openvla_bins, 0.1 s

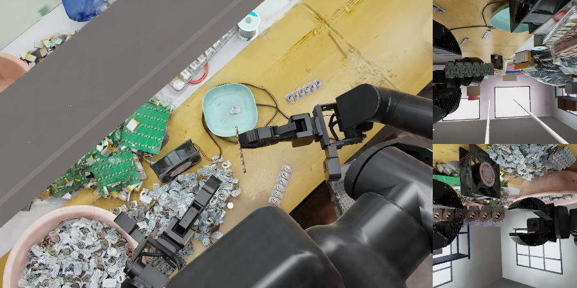R 64 -7 1027, -98 18 1, -6 -29 -96, 16. L -6 89 991, 57 -78 25, 6 -27 -96, 44. Camera 1168, 0 -24 -97

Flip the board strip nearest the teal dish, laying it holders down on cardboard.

127 128 128 130 126 127 21 133 126 129 129 130 128 105
